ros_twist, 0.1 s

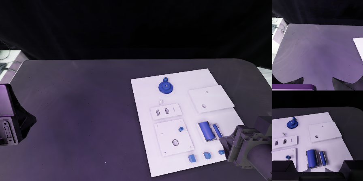R 280 -275 90, 80 -9 -60, -10 -99 0, 35. L 332 256 214, 74 2 -68, 1 -100 -2, 73. Camera 215 6 491, 55 -5 -84, -8 -100 1

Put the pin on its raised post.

right_twist: {linear: {x: -0.056, y: -0.027, z: -0.046}, angular: {x: -0.02, y: -0.01, z: -0.08}}
right_gripper: {position: 0.035}
left_twist: {linear: {x: 0.000, y: 0.000, z: 0.000}, angular: {x: 0.00, y: 0.00, z: 0.00}}
left_gripper: {position: 0.074}
